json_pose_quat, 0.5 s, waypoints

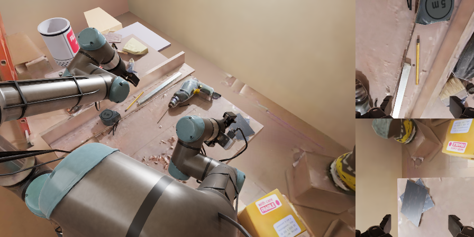R 607 55 118, 71 -2 -71, -71 2 -71, 88. L 460 503 168, 38 15 -91, -29 96 3, 87. Camera 122 -180 852, 41 44 -79, 73 -68 0
{"right": {"position": [0.607, 0.055, 0.118], "rotation": [0.266, -0.642, 0.664, -0.276], "gripper": 0.088}, "left": {"position": [0.460, 0.503, 0.168], "rotation": [0.201, -0.141, 0.968, 0.047], "gripper": 0.087}}

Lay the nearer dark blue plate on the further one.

{"right": {"position": [0.606, 0.055, 0.119], "rotation": [0.266, -0.642, 0.664, -0.274], "gripper": 0.087}, "left": {"rotation": [0.203, -0.136, 0.969, 0.046], "gripper": 0.088}}
